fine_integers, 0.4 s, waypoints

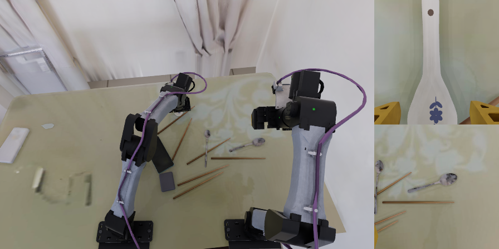R 280 -274 305, 48 0 -88, 0 -100 0, 93. L 528 40 31, 42 3 -91, 10 -100 1, 51. Camera -93 -16 915, 51 2 -86, -1 -100 -2
28048,-27407,30462,30395,-35,7771,9300,52807,3958,3071,-30524,-1521,-6731,5127

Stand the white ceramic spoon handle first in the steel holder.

28045,-27407,30465,30395,-35,7771,9300,51789,4239,1075,-30532,-1329,-6040,5114
